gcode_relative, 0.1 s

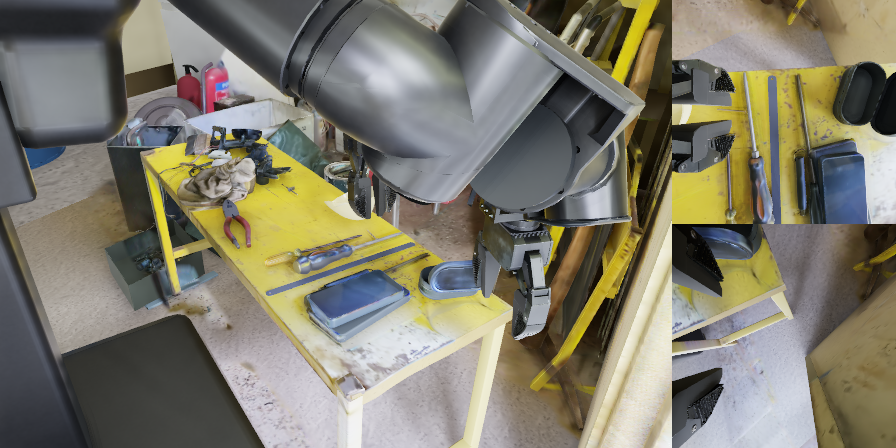R 417 -327 47, 1 0 -100, -37 -93 0, 81. L 445 13 61, -4 -22 -97, -100 9 2, 17. Camera -86 -667 535, 47 72 -51, 84 -55 0

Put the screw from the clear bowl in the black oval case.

T1 G91 G1 X0.0 Y0.0 Z0.0 A0.0 B0.0 C0.0 S82.0
T2 G91 G1 X-0.6 Y0.2 Z-2.0 A1.1 B-0.3 C-0.4 S18.0
